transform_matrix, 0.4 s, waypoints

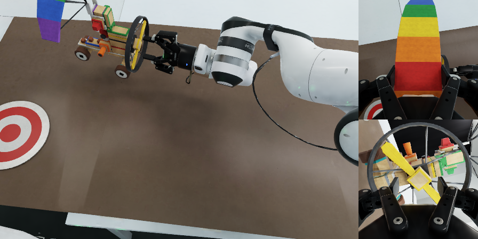R 620 184 190, 18 98 3, 25 -7 97, 64. L 654 325 467, 50 -9 -86, -18 -98 1, 75. Camera -7 8 859, 49 6 -87, 10 -99 -1
right matrix: -0.952 0.249 0.179 0.620 0.166 -0.074 0.983 0.184 0.258 0.966 0.029 0.190; gripper: 0.064
left matrix: 0.850 -0.177 0.496 0.654 -0.150 -0.984 -0.094 0.325 0.505 0.006 -0.863 0.467; gripper: 0.075

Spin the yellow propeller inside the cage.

right matrix: -0.977 -0.111 0.182 0.622 0.184 -0.010 0.983 0.184 -0.107 0.994 0.030 0.189
left matrix: 0.849 -0.178 0.497 0.654 -0.151 -0.984 -0.095 0.325 0.506 0.006 -0.863 0.467; gripper: 0.034
